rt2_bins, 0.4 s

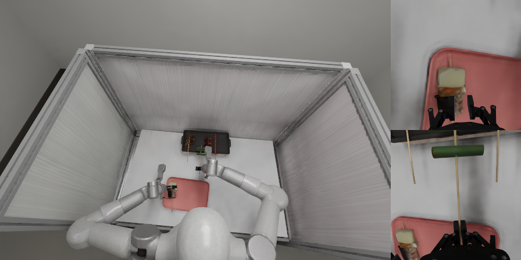R 430 19 118, 22 24 -95, 3 -97 -24, 3. L 302 201 76, 25 -25 -93, 16 -94 29, 20. Camera 77 45 1312, 48 2 -88, 8 -100 2

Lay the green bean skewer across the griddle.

0 174 133 126 115 131 130 255 95 125 122 148 149 123 181
